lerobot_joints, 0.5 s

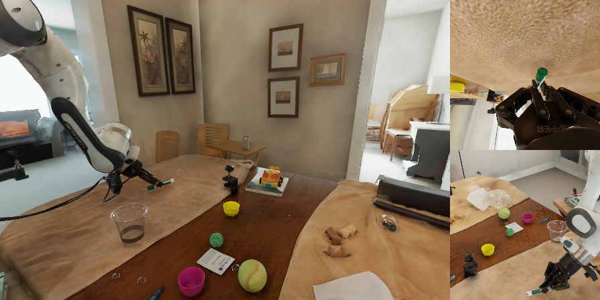R joints 57 39 -19 -111 -92 158 135, 559 394 49, 72 -5 -69, 6 100 -1, 16. Camera 204 -449 435, 63 73 -27, 75 -66 -1
{"j1.pos": 57.3, "j2.pos": 38.5, "j3.pos": -19.2, "j4.pos": -111.1, "j5.pos": -91.9, "j6.pos": 158.1, "j7.pos": 134.8, "grip.pos": 18}

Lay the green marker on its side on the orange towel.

{"j1.pos": 57.2, "j2.pos": 37.9, "j3.pos": -19.3, "j4.pos": -112.1, "j5.pos": -92.1, "j6.pos": 159.5, "j7.pos": 135.2, "grip.pos": 0}
